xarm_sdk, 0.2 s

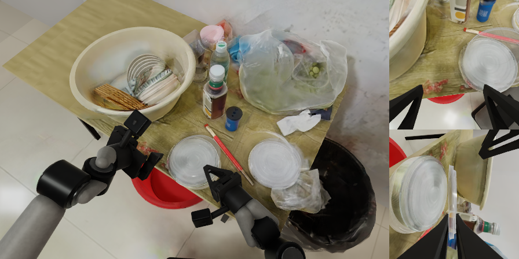R 442 81 91, 72 62 -31, 24 20 95, 10. L 485 238 121, 56 -41 -72, -60 -80 -1, 82. Base. Camera 235 98 708, 46 4 -89, 6 -100 -1
right.set_servo_cartesian([442.0, 80.9, 91.2, 108.2, -0.4, 130.6])
right.set_gripper_position(90)
left.set_servo_cartesian([485.1, 237.6, 121.2, -179.6, -43.8, -37.2])
left.set_gripper_position(777)
base.move(0.0, 0.0, 0.0)

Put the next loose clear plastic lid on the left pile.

right.set_servo_cartesian([446.5, 81.5, 91.1, 107.9, 0.2, 129.8])
right.set_gripper_position(0)
left.set_servo_cartesian([484.5, 237.7, 120.0, -179.6, -43.7, -37.1])
left.set_gripper_position(767)
